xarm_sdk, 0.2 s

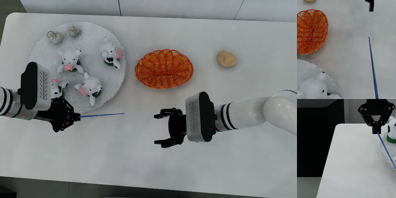R 292 -34 168, -1 71 -70, 100 2 0, 61. L 322 191 168, 4 -53 -85, -100 -9 1, 3. Camera 148 -3 925, 29 0 -96, 1 -100 0
right.set_servo_cartesian([291.5, -33.5, 168.4, 179.7, -45.5, 91.1])
right.set_gripper_position(833)
left.set_servo_cartesian([321.7, 190.5, 167.7, 179.3, -32.0, -84.7])
left.set_gripper_position(39)

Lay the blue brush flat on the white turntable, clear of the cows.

right.set_servo_cartesian([291.7, -34.5, 168.7, 180.0, -45.6, 90.8])
right.set_gripper_position(845)
left.set_servo_cartesian([346.2, 215.4, 179.0, 177.2, -30.6, -71.4])
left.set_gripper_position(0)
